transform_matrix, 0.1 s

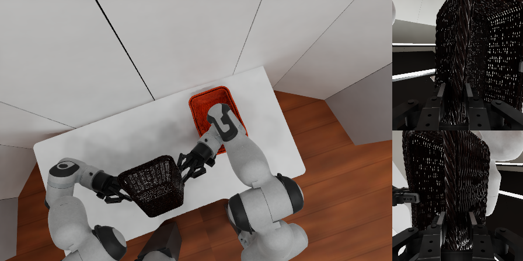R 358 -7 293, -49 82 30, -73 -57 37, 24. L 354 193 314, -62 -75 25, 65 -66 -37, 19. Camera 360 -69 1510, 12 -4 -99, -32 -95 0
right matrix: -0.476 -0.731 -0.489 0.358 0.034 -0.571 0.821 -0.007 -0.879 0.374 0.296 0.293; gripper: 0.024
left matrix: -0.441 0.653 -0.616 0.354 0.069 -0.660 -0.748 0.193 -0.895 -0.372 0.246 0.314; gripper: 0.019

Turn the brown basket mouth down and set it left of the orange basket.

right matrix: -0.673 -0.667 -0.321 0.355 0.036 -0.463 0.886 0.000 -0.739 0.585 0.335 0.286; gripper: 0.000
left matrix: -0.662 0.621 -0.419 0.377 0.059 -0.514 -0.856 0.189 -0.747 -0.591 0.304 0.307; gripper: 0.000
